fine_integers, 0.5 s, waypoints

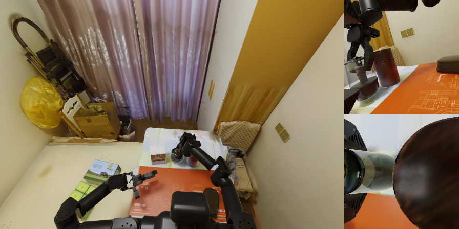R 549 47 126, -2 35 -94, -100 -4 1, 76. L 356 182 189, 47 -87 -15, 16 26 -95, 108. Camera -58 56 1237, 70 4 -72, 6 -100 0
54862,4729,12625,-20764,19891,3829,7641,35586,18171,18947,-2350,20644,-16513,10780

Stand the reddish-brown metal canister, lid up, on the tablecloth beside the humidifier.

54791,4890,11073,-20772,19873,3852,3572,35637,19241,19070,-2585,20688,-16878,10780
